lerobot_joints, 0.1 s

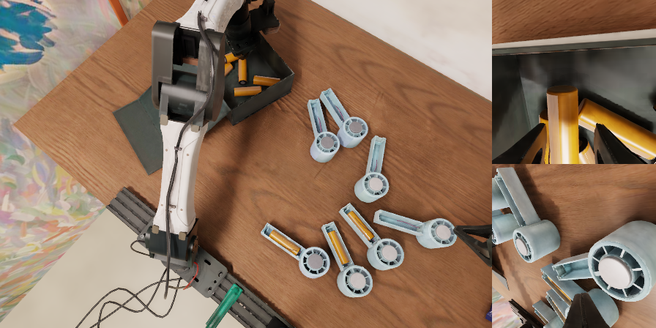R joints -3 108 76 -53 -45 9, 363 -158 105, 10 68 -72, -16 -70 -69, 0. L joints 23 139 124 -65 2 49, 472 457 55, 17 5 -98, -41 -90 -12, 31. Camera 57 118 704, 26 21 -94, 61 -79 -1
{"right_j1.pos": -3.1, "right_j2.pos": 108.1, "right_j3.pos": 75.7, "right_j4.pos": -52.8, "right_j5.pos": -44.8, "right_j6.pos": 9.3, "right_grip.pos": 0, "left_j1.pos": 22.7, "left_j2.pos": 139.0, "left_j3.pos": 124.0, "left_j4.pos": -64.5, "left_j5.pos": 1.6, "left_j6.pos": 49.1, "left_grip.pos": 33}

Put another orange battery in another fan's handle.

{"right_j1.pos": -3.1, "right_j2.pos": 107.7, "right_j3.pos": 75.6, "right_j4.pos": -52.8, "right_j5.pos": -44.8, "right_j6.pos": 9.3, "right_grip.pos": 0, "left_j1.pos": 23.9, "left_j2.pos": 139.5, "left_j3.pos": 121.1, "left_j4.pos": -62.3, "left_j5.pos": -0.4, "left_j6.pos": 50.1, "left_grip.pos": 33}
